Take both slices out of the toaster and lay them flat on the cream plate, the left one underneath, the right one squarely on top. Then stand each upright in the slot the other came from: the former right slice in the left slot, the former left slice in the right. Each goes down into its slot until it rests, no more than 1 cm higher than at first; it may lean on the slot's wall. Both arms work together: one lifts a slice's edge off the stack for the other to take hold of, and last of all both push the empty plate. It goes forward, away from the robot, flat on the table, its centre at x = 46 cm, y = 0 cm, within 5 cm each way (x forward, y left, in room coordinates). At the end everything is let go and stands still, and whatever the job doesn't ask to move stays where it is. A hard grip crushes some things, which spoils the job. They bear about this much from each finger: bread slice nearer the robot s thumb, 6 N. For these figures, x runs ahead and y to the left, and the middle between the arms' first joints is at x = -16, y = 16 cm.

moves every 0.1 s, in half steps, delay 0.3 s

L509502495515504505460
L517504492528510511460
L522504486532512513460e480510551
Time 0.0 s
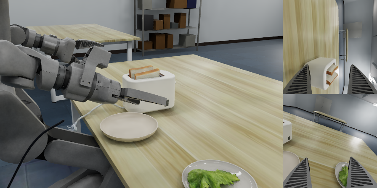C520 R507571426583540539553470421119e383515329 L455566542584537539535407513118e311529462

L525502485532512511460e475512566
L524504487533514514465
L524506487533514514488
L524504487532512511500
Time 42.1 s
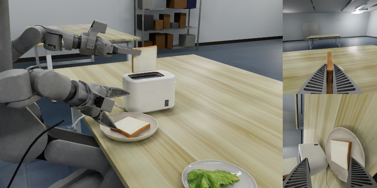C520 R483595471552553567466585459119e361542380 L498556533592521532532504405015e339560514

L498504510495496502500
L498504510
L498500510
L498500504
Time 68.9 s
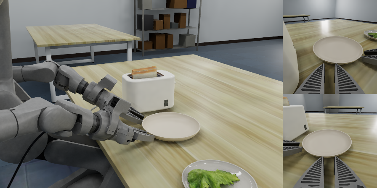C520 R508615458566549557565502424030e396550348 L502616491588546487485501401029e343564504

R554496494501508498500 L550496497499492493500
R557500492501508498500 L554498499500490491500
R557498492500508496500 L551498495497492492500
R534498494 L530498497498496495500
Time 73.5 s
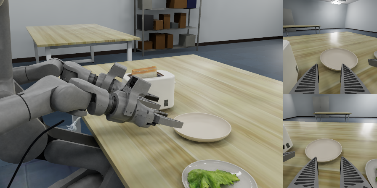C520 R526596450575544549554501416069e399553350 L517597489594533500500500400068e352567494

hold
hold
hold
hold
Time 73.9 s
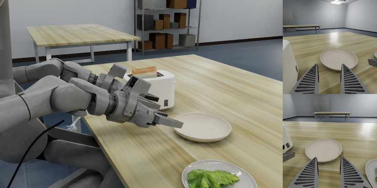C520 R526596450575544549554501416069e399553350 L517597489594533500500500400068e352567494

done
